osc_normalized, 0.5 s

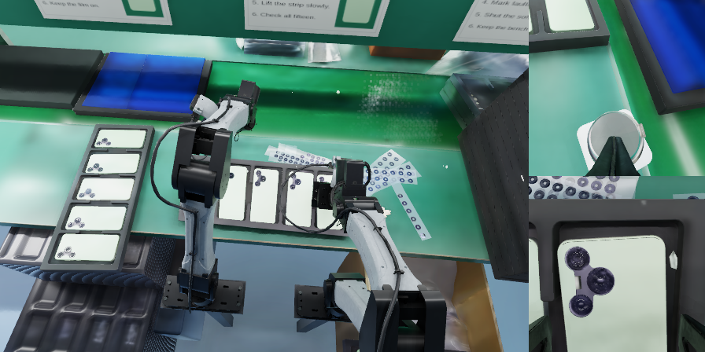R 277 -153 83, 59 3 -81, 0 -100 -3, 79. L 463 236 112, 30 78 -55, 95 -23 19, 0. Camera -126 16 832, 51 2 -86, 7 -100 1

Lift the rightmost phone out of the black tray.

[-0.005, -0.001, -0.027, -0.002, 0.023, 0.001, -0.59, -0.062, -0.123, 0.039, -0.008, 0.015, -0.007, 1.00]
